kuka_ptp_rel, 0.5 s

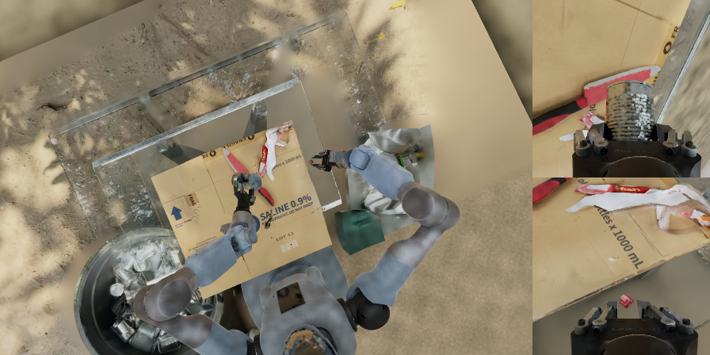R joints -119 -43 36 89 83 7 -27, 484 -315 -3, 25 43 -86, 87 -50 0, 28. L joints 119 75 -63 -117 88 -10 37, 522 -10 105, 67 -33 -66, 74 28 61, 70. Camera 437 -67 1380, 5 -2 -100, -40 -92 0

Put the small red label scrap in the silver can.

R: PTP_REL {A1 -0.24, A2 0.05, A3 0.11, A4 -0.18, A5 0.00, A6 0.32, A7 -0.06}
R: GRIP(0.0)
L: GRIP(49.7)
